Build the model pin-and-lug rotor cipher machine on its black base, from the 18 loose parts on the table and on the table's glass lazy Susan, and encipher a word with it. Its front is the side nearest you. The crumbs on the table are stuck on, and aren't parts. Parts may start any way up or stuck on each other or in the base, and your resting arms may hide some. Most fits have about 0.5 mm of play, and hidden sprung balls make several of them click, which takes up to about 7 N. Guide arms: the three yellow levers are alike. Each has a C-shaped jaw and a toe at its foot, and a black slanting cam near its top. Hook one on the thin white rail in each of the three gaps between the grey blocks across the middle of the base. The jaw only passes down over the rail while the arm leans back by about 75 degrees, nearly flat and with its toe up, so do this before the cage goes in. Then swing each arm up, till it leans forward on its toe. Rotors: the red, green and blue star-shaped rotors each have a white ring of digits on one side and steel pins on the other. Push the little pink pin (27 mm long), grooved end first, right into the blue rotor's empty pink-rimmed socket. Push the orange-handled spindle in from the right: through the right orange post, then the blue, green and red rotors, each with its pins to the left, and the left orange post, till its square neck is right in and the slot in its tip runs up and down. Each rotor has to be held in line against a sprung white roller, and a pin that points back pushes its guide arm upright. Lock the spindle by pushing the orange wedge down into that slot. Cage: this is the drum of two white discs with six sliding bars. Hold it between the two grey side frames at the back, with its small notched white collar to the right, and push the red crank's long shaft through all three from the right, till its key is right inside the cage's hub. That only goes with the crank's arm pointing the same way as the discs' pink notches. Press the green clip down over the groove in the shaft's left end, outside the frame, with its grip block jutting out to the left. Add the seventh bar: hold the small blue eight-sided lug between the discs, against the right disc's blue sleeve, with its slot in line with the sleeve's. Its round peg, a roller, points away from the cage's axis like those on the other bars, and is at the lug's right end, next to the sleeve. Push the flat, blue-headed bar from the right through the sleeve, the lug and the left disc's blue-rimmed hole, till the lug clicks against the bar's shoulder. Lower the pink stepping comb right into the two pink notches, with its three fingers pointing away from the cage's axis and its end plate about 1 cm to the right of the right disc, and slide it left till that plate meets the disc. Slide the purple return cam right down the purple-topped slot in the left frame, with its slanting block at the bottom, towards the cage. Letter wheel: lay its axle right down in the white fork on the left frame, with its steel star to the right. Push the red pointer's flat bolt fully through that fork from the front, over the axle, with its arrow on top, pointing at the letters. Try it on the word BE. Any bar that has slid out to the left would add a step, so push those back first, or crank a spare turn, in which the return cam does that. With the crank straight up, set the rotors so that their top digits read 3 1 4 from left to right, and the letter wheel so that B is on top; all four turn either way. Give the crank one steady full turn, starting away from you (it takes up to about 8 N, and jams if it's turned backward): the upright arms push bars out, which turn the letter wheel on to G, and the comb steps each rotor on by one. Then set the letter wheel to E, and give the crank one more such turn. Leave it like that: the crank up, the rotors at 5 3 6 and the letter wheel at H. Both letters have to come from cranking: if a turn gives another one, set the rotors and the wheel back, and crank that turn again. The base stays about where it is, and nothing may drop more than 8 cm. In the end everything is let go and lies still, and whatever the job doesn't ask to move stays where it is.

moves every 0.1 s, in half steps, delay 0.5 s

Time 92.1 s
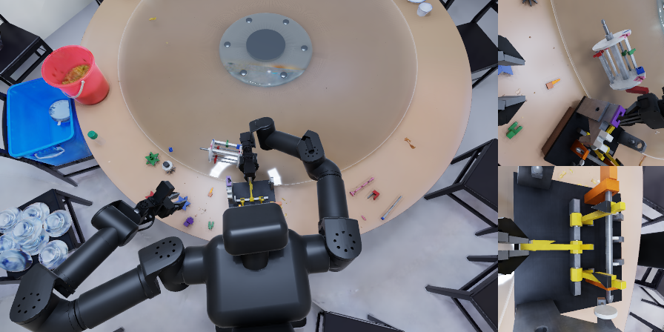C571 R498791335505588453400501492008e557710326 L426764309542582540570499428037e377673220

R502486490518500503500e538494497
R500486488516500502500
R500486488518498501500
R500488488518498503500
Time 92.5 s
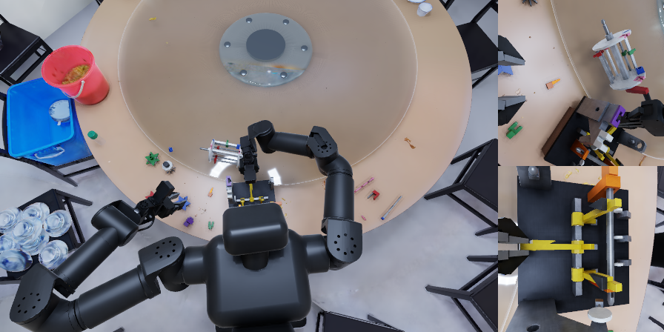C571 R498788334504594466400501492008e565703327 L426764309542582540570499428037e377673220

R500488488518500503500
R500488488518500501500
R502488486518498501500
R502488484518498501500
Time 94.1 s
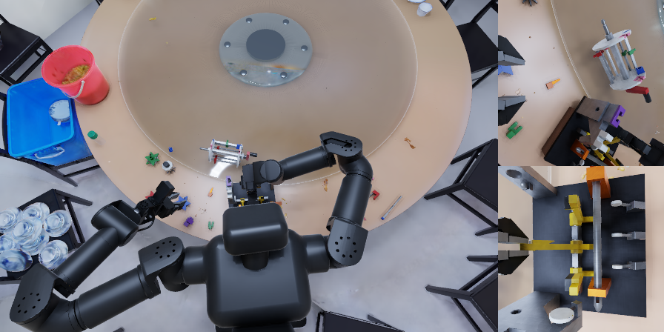C571 R499779326499599515400500493008e581697325 L426764309542582540570499428037e377673220

R503498470
R501500480
R501502482
R501502482
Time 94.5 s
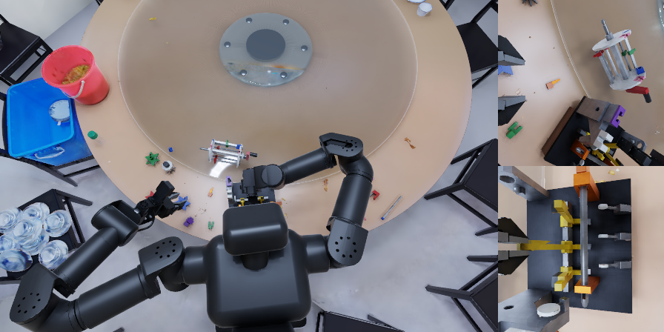C571 R499777321499599515400500493008e581697325 L426764309542582540570499428037e377673220

R503500480
R502502486
R502502490
R502502490
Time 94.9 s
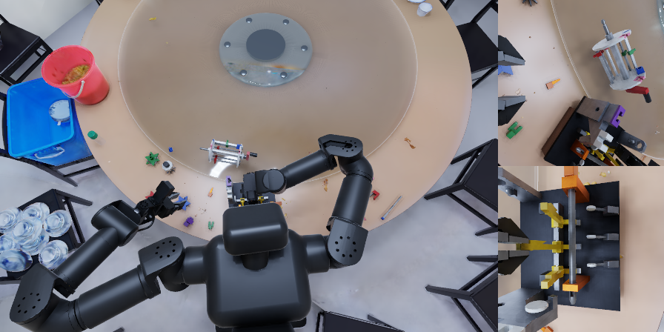C571 R499776317499599515400500492008e581698325 L426764309542582540570499428037e377673220

R502502488
R502502486
R502502486
R502500492
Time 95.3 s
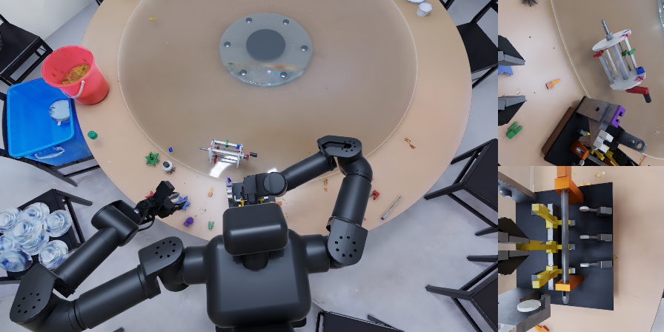C571 R499776314499599514400500492008e581698325 L426764309542582540570499428037e377673220

hold
hold
hold
R500500498500500500525
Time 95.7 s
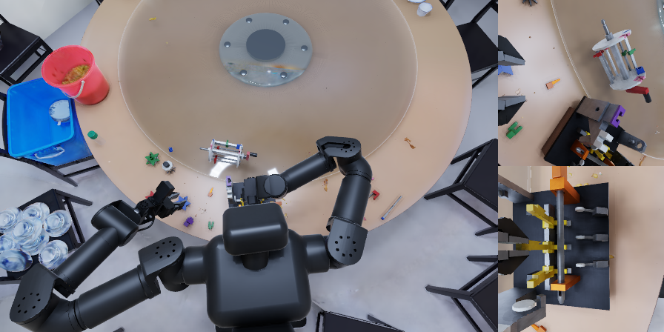C571 R500776312499599514400500492008e581699325 L426764309542582540570499428037e377673220

R500500498500500500525
R500500500500500500517
hold
hold
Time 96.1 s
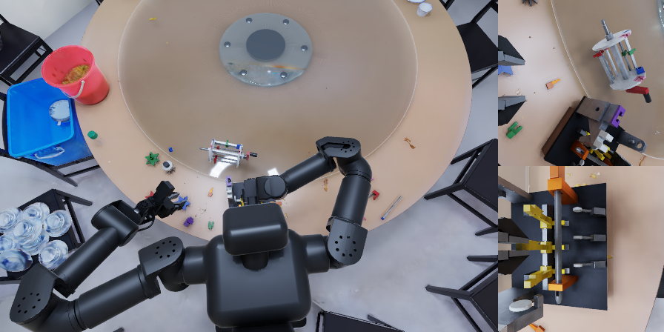C571 R500776312499599514400500492008e581699325 L426764309542582540570499428037e377673220

hold
hold
hold
hold
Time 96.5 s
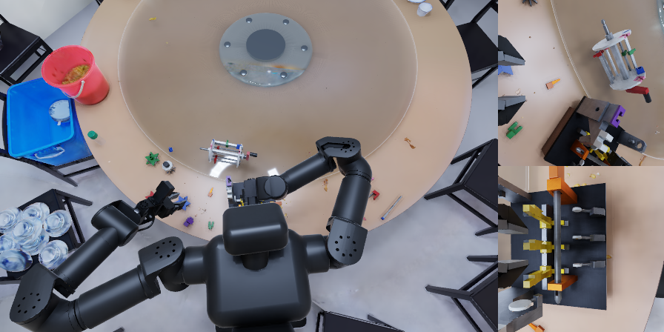C571 R500776312499599514400500492031e581699325 L426764309542582540570499428037e377673220

R500480498
R500462494
R480440497502498510500
R464432495503496518500
R446442500503496526500
R436456504503496532500
R452472503503496524500
R452468505503496526500
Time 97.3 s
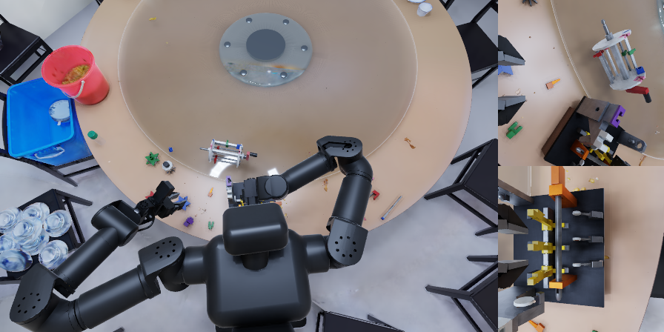C571 R499771310498599514400499492031e581697325 L426764309542582540570499428037e377673220

R436458508503496536500
R434452516505498540500
R441452518507498538500
R449450524509500538500
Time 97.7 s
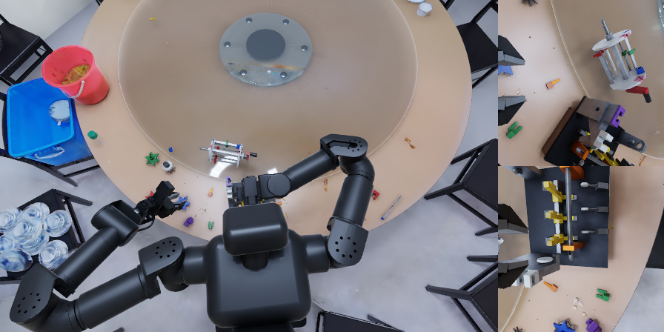C571 R489761310480597515402482488031e582696325 L426764309542582540570499428037e377673220

R453448527509502538500
R465448537509504536500
R473448543513504536500
R486450552515506536500
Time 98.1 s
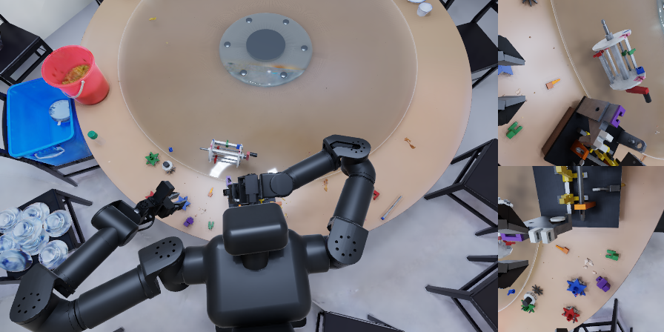C571 R476753313456588517411458485031e584697324 L426764309542582540570499428037e377673220

R496454556517508534500
R510464562519510529500
R522474563519510525500
R521488543512508514500
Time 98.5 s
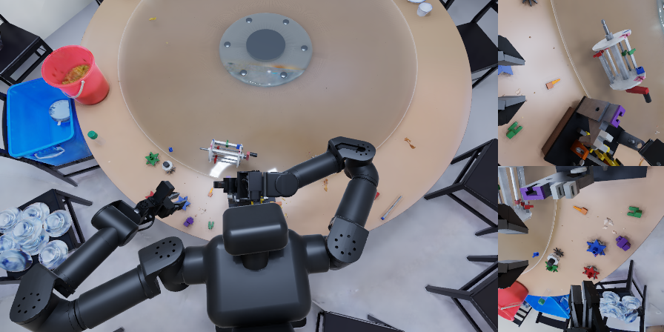C571 R467742319434571524425436481031e588700322 L426764309542582540570499428037e377673220

R531500539512510508500
R541502547518510511500e541516467
R550510551518510509500
R553524542516508504500
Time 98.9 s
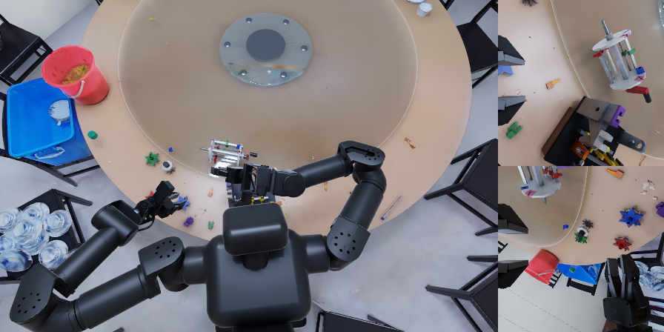C571 R466732331420548536442423474031e596702318 L426764309542582540570499428037e377673220

R557532534516508498500
R561538532514508496500
R541526521508504498500
R540532515508504494500
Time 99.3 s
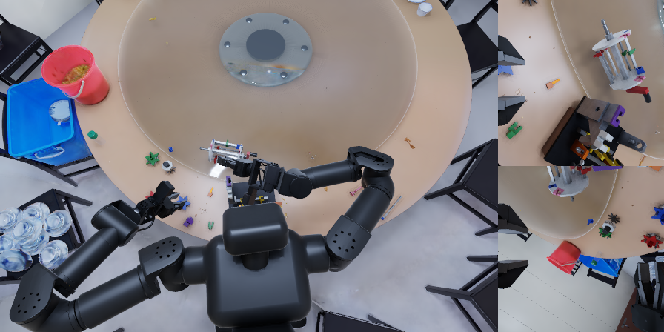C571 R473731340419536547447421468031e603704312 L426764309542582540570499428037e377673220

R550536512512502492500
R560548514510504490500
R540532511506504492500
R538536503504500492500
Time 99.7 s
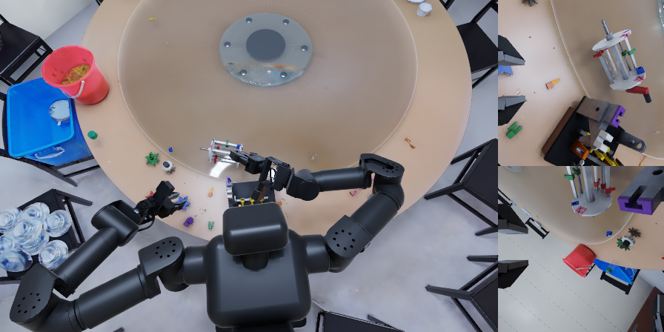C571 R484736347422530554445426462031e611704305 L426764309542582540570499428037e377673220

R548542501506500488500
R560552502504502486500
R538534501502500492500
R540536499502500490500
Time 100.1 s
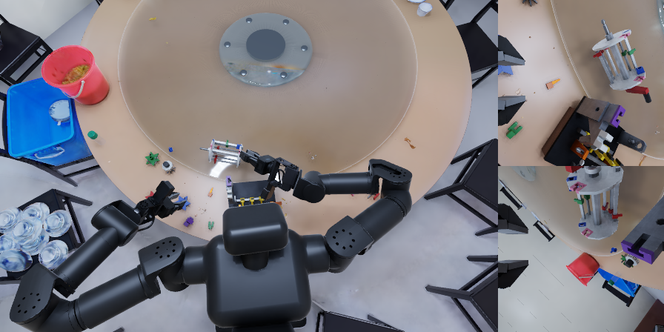C571 R494743350424530558440432458031e616704299 L426764309542582540570499428037e377673220

R548542495504498486500
R558550494502500484500
R538532497502500490500
R538534493500498490500
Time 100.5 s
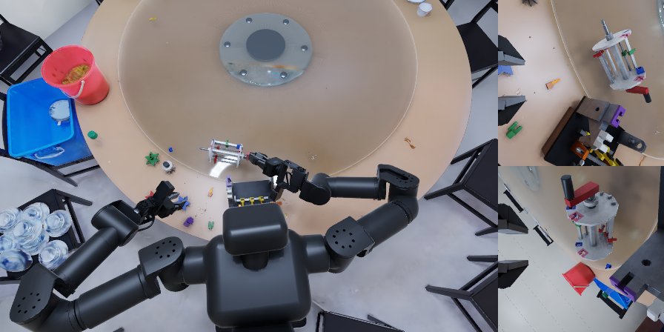C571 R503751350427534559436438456031e620703294 L426764309542582540570499428037e377673220

R548542489500498488500
R558548490502498484500
R538534493500498490500
R540532491498500490500
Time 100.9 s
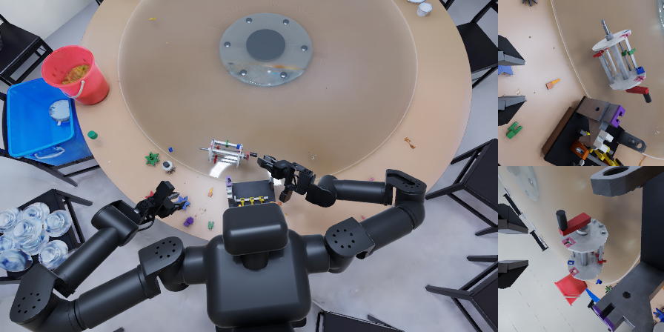C571 R512759349429539559431445454031e623701289 L426764309542582540570499428037e377673220

R549538483498498486500
R557546480498496484500
R538530489498498490500
R540530487498498490500
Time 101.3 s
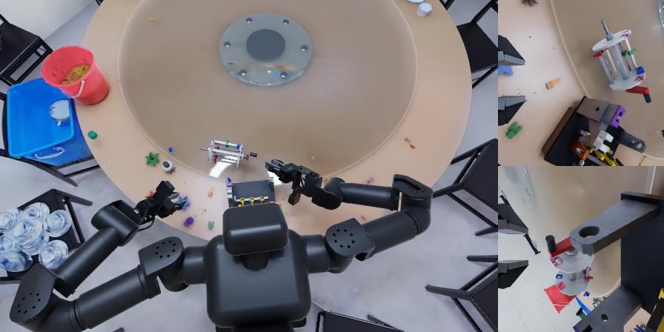C571 R521767347432545558427451452031e626700284 L426764309542582540570499428037e377673220

R549534481498496486500
R561542478496498484500
R540526487498498490500
R540528485496498490500
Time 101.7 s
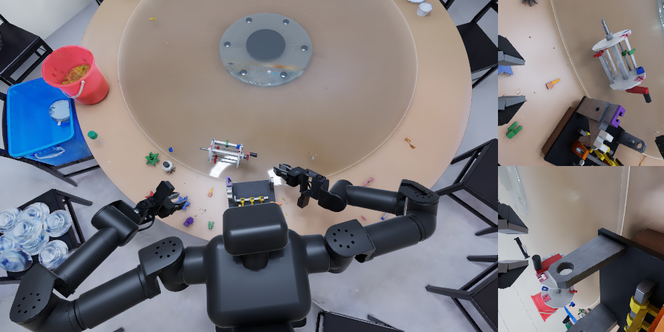C571 R530774344435552556424457451031e628698279 L426764309542582540570499428037e377673220

R549534479496496486500
R559538476496496484500
R540524483496498490500
R541522481494498490500
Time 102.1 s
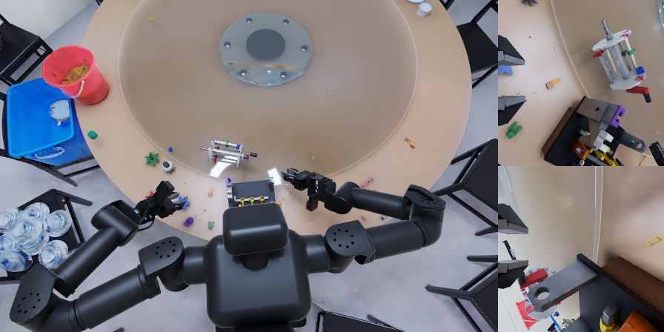C571 R539781341439559553421463450031e630696274 L426764309542582540570499428037e377673220

R551528474494496486500
R563530474494498484500
R541518481496498490500
R541518481496498490500
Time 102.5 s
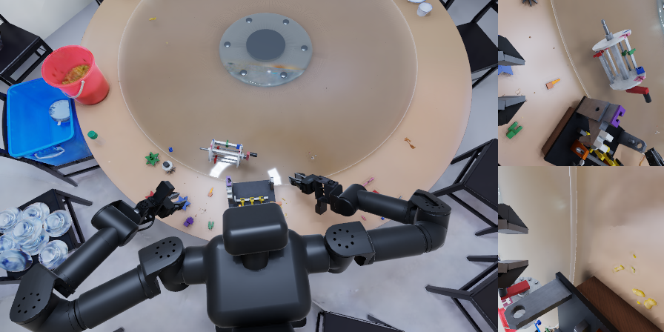C571 R549787337443566550420469449031e632695270 L426764309542582540570499428037e377673220

R551524474494496488500
R563528470492496484500
R543518481494498490500
R542512483494498490500
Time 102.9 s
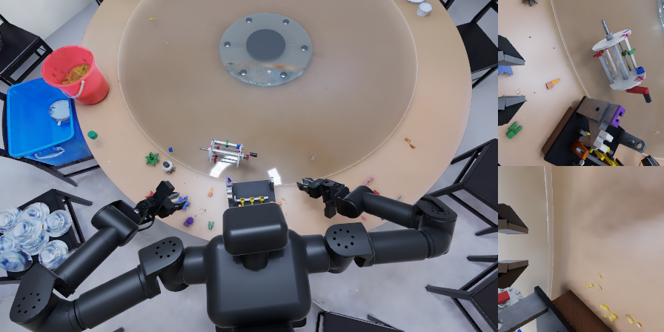C571 R559793332448573545418474448031e633693265 L426764309542582540570499428037e377673220

R555516474494498486500
R563520472492498486500
R543514479494498490500
R543508481496498490500
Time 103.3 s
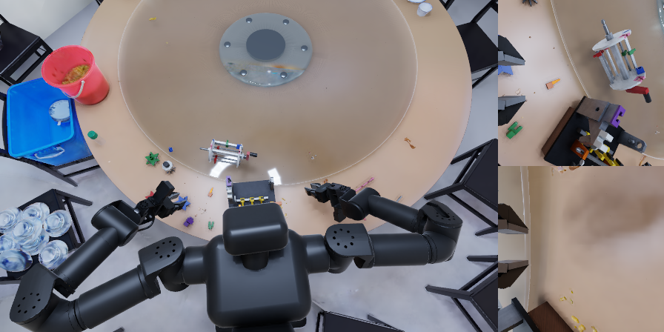C571 R569798326454579540418478447031e633691261 L426764309542582540570499428037e377673220

R555510472492496486500
R565514468490498484500
R544508483494500490500
R543506481494498490500
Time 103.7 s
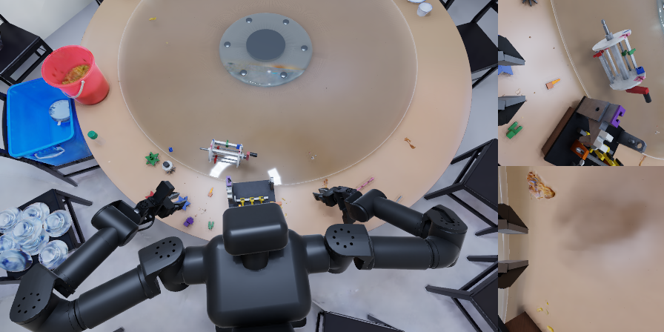C571 R579801321460585534417482447031e634689258 L426764309542582540570499428037e377673220

R555506474492496488500
R567508468490498486500
R545504479494500490500
R545502479494500490500
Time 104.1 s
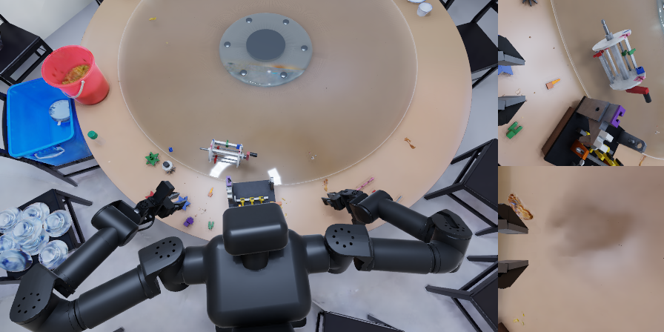C571 R589804315467590529417487446031e634687254 L426764309542582540570499428037e377673220

R557502472490498486500
R567502468488498484500
R544500483494498490500
R545498481494500490500
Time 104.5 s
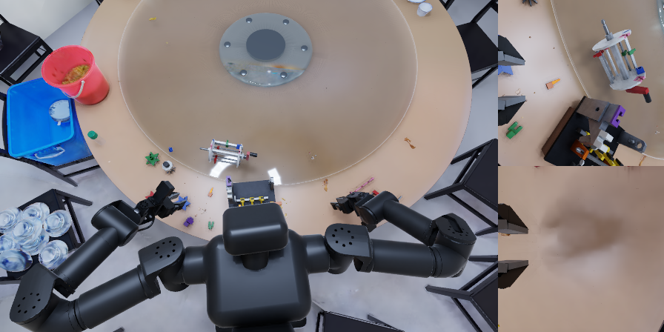C571 R600805309474594522417490445031e634686252 L426764309542582540570499428037e377673220

R557496472490498486500
R563494470490498486500
R543496481494500490500
R538498483494500490500
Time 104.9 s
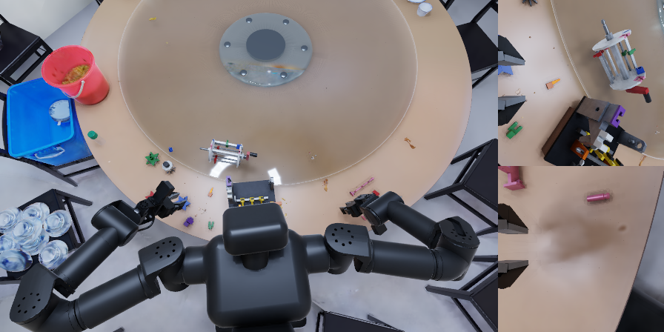C571 R611806304482597515417494445031e634684250 L426764309542582540570499428037e377673220

R536500485494500492500
R534500487494500492500
R530500489494500494500
R520500493496500496500
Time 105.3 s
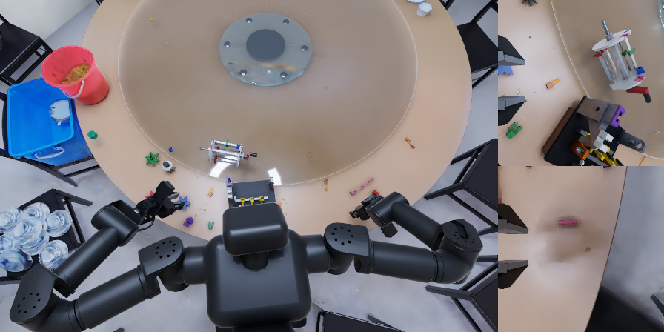C571 R621805298490599508417497444031e633683248 L426764309542582540570499428037e377673220

R518500495
R514500496498498496500
R512498496
R510498498498500498500
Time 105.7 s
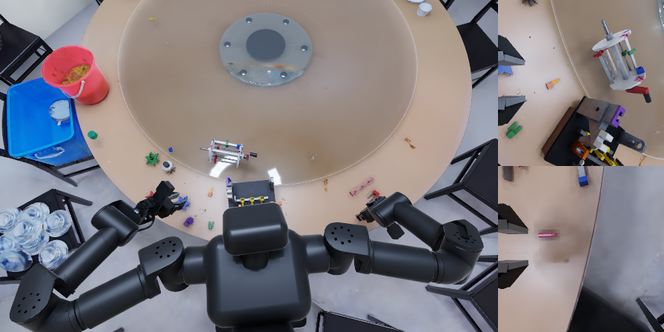C571 R628806295496600503417499444031e633682248 L426764309542582540570499428037e377673220

R510500498
R510500498500500496500
R508500498
R504500498
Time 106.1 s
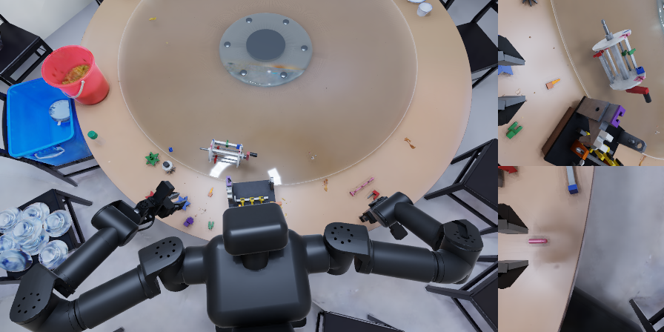C571 R631806293499600501417499444031e633682248 L426764309542582540570499428037e377673220

hold
hold
hold
R502514500
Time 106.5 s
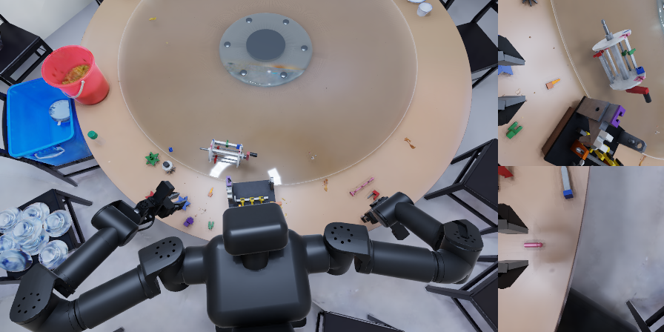C571 R633806293500600501417501444031e633682248 L426764309542582540570499428037e377673220

R502526500
R502528500498498500500
R502524500
R500518500
R500510500
R500508500
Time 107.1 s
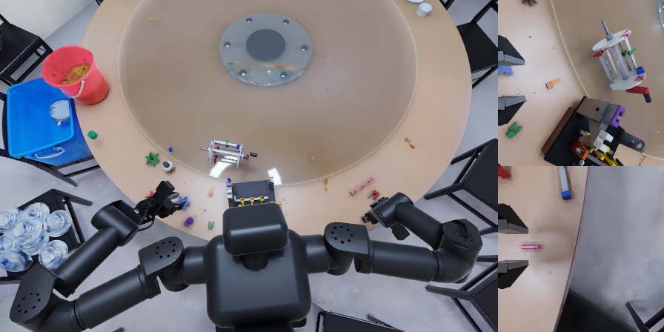C571 R634807293501600501417501444031e633682249 L426764309542582540570499428037e377673220

R498510500
R498512500
R498512500
R500510500
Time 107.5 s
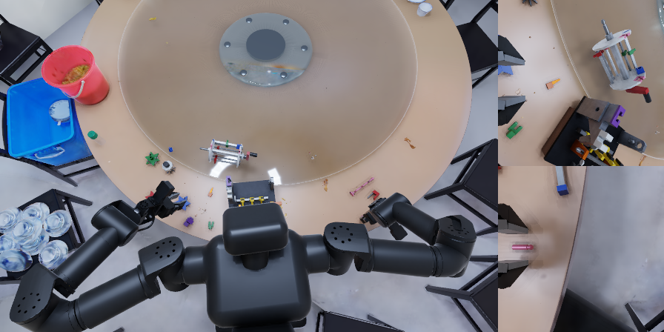C571 R635812293501600500418501443031e634685252 L426764309542582540570499428037e377673220

R500508500
R498506500
hold
hold
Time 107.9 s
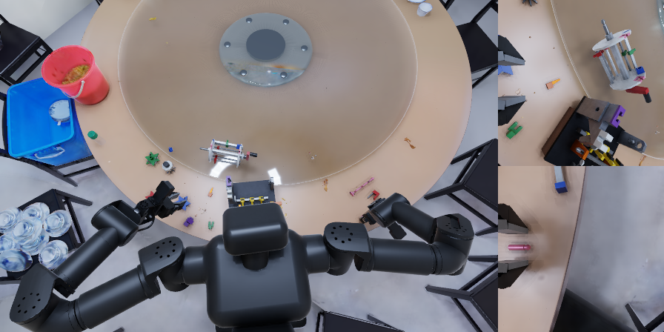C571 R635814293501600500418501443031e634686253 L426764309542582540570499428037e377673220

hold
hold
R500500502500500500468
R500500500500500500468
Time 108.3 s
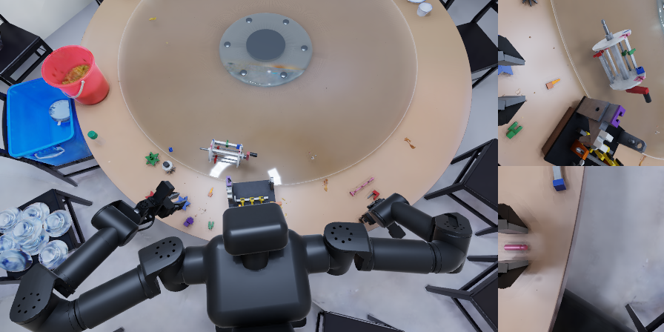C571 R635815293501600500418501443031e634686254 L426764309542582540570499428037e377673220

R502500502500500500480
R500498502500500500494
R498496500500498500494
R498496500500498500493
hold
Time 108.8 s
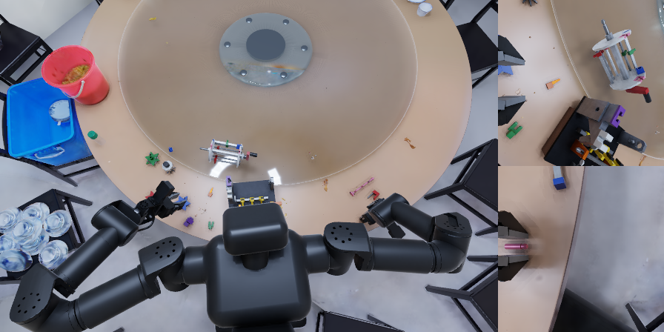C571 R634815293501600500418500443013e634686254 L426764309542582540570499428037e377673220

hold
hold
hold
hold
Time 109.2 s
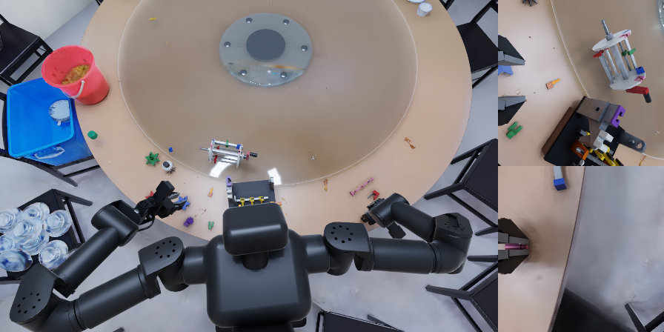C571 R634814293501600500418500443007e634686254 L426764309542582540570499428037e377673220

hold
R502480500
R502460500
R488434508
R472416513502498500493
R447414524504492500493
R429418526504488502493
R411430531504486502493
R407438529502486500493
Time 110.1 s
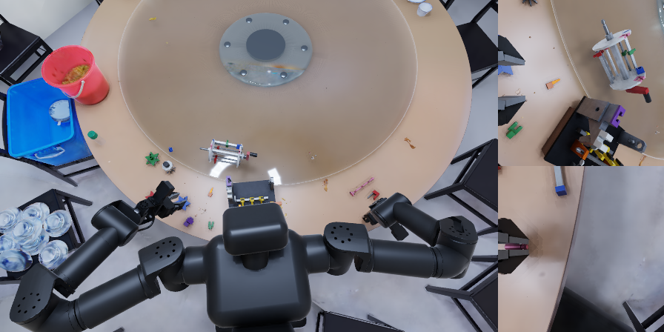C571 R634808292501600499418500443007e634683250 L426764309542582540570499428037e377673220

R413454529502486502493
R427466528504488502493
R433472524504488502493
R457482519502492502493
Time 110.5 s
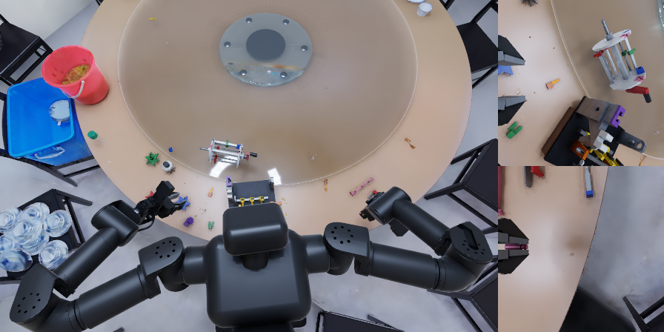C571 R623792295501600499421500438007e633678244 L426764309542582540570499428037e377673220

R456484517502492500493
R443482518502492500493
R431478524502490502493
R457484519502492500493
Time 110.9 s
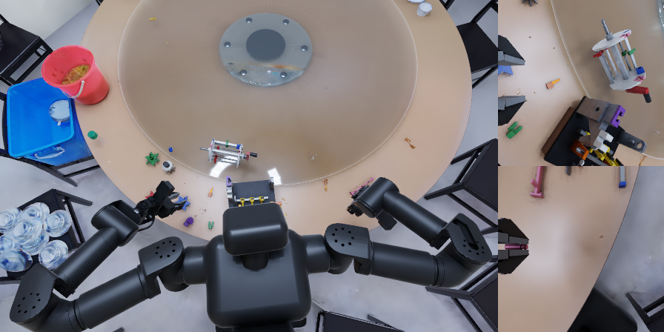C571 R606783299500600500427500432007e633680248 L426764309542582540570499428037e377673220

R457488519502492500493
R441486518500492500493
R431484524502488502493
R459490519502492502493
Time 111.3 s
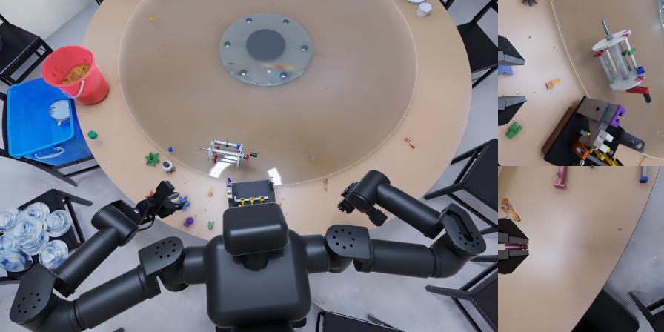C571 R595779301500600500431500428007e634683256 L426764309542582540570499428037e377673220

R456492515502494500493
R441490518502492500493
R431490522500488502493
R456492515500494500493
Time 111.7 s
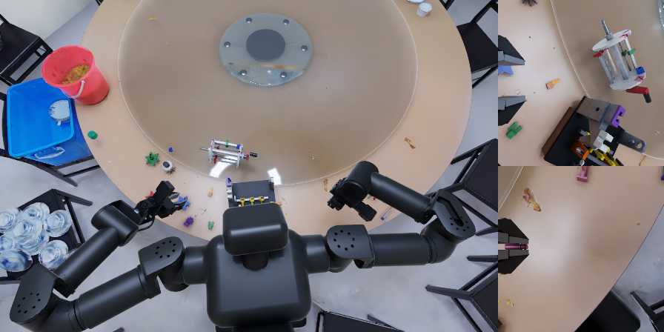C571 R584776304500600500435500424007e633687267 L426764309542582540570499428037e377673220

R456496513500494500493
R440496516500492502493
R429494518500488502493
R454496511500492500493
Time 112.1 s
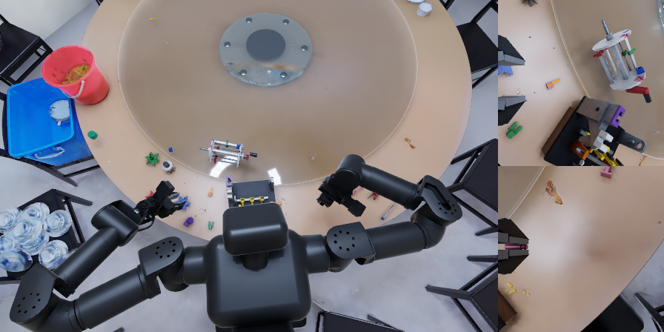C571 R573774307499600501440500420007e630690278 L426764309542582540570499428037e377673220

R454498513500494500493
R440498516500492500493
R429498518502490500493
R454500511502494500493
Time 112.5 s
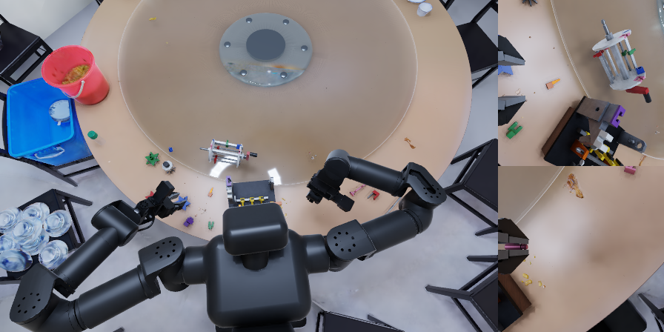C571 R562773310499600501445500417007e624693290 L426764309542582540570499428037e377673220

R454502511500494500493
R440502516500492500493
R431502518500488500493
R456502513500494500493
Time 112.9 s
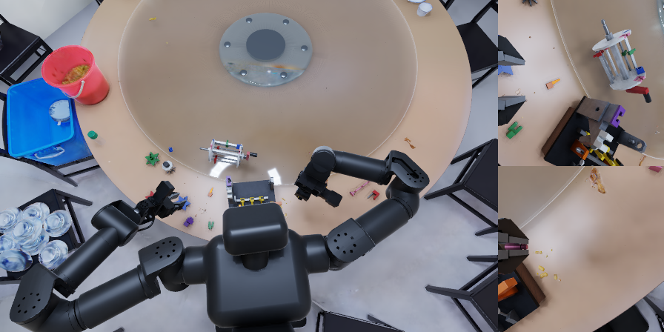C571 R550772313499600501450500414007e617695301 L426764309542582540570499428037e377673220

R454504513500494500493e457490533
R440508516500492500493e441490542
R431508520502490500493
R456506513502494500493
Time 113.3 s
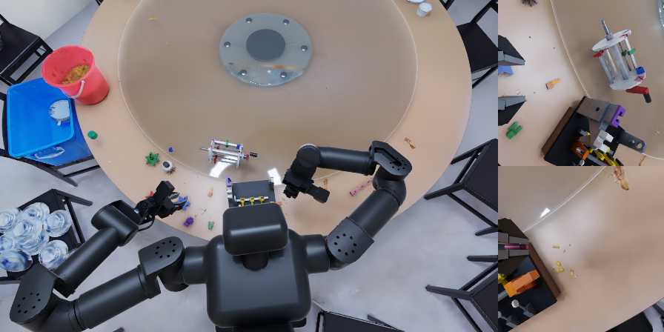C571 R539772316498600501455500411007e607696311 L426764309542582540570499428037e377673220

R456512511500494500493
R442518516500492500493
R432520514500490500493
R456512509500494500493
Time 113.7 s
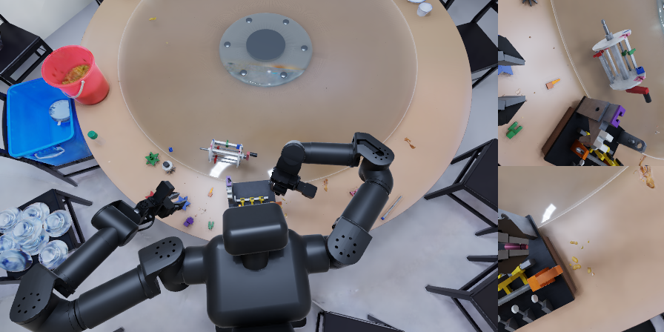C571 R528774319498600501460500408007e596695318 L426764309542582540570499428037e377673220

R458520509500494500493
R448532514500492500493e442506514
R442534510500492500493e436504514
R464522511
